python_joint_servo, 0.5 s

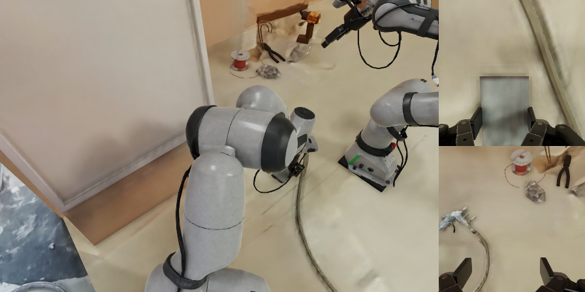R joints -6 -64 -5 -159 0 123 -9, 345 -498 399, 48 0 -88, -2 -100 -1, 90. L joints -49 34 -22 -116 23 146 -3, 184 -127 13, 0 -1 -100, -100 -9 0, 61. Camera -89 489 945, 47 -42 -78, -67 -74 0
right.servo_j([-0.105, -1.123, -0.094, -2.781, -0.001, 2.143, -0.150])
right.gripper.move(0.090)
left.servo_j([-0.858, 0.588, -0.389, -2.027, 0.399, 2.540, -0.055])
left.gripper.move(0.061)

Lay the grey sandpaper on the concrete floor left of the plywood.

left.servo_j([-0.686, 0.287, -0.483, -2.287, 0.245, 2.519, 0.087])
left.gripper.move(0.036)
